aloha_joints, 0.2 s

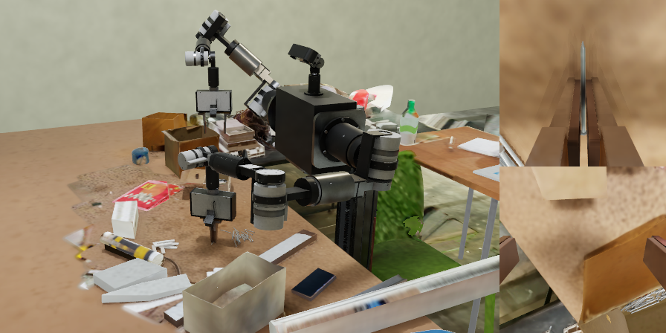R joints 45 63 -17 -109 129 84 7, 289 -307 229, -1 0 -100, 92 -40 -1, 73. L joints -7 76 9 -88 83 -83 54, 448 202 13, 0 -1 -100, 81 -59 0, 3. Camera 857 1677 822, -32 -88 -34, -94 34 0
[-0.119, 1.319, 0.152, -1.529, 1.446, -1.448, 0.938, 0.04, 0.779, 1.097, -0.299, -1.908, 2.254, 1.457, 0.127, 0.99]

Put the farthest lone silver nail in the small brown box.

[-0.160, 1.320, 0.126, -1.523, 1.407, -1.487, 0.944, 0.00, 0.779, 1.097, -0.299, -1.908, 2.254, 1.457, 0.127, 1.00]
